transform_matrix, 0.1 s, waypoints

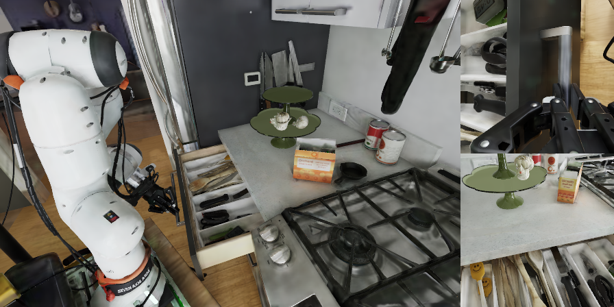R 215 174 -81, 36 -56 -75, -73 33 -60, 15. Camera 28 -482 592, 50 66 -56, 75 -65 -10
matrix: -0.580 -0.729 0.364 0.215 -0.762 0.327 -0.558 0.174 0.288 -0.601 -0.745 -0.081; gripper: 0.015

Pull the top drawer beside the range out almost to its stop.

matrix: -0.580 -0.736 0.348 0.210 -0.762 0.339 -0.552 0.176 0.288 -0.585 -0.758 -0.081; gripper: 0.000
